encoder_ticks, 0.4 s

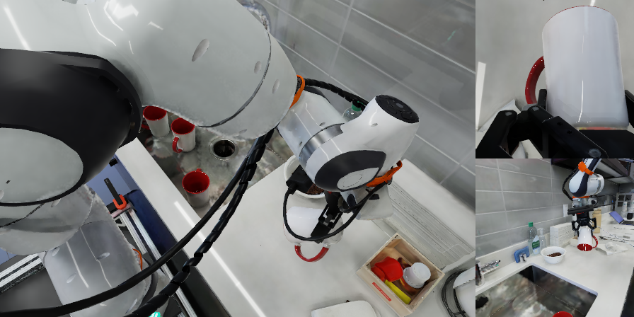R joints 2 0 -21 -139 -6 131 57, 412 -159 142, -16 -3 -99, 94 29 -17, 75. Camera 90 -270 805, 34 47 -82, 81 -59 0
2073,2052,1806,461,1978,3540,2702,75

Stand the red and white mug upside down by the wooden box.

2078,2025,1855,377,1465,3752,3128,35
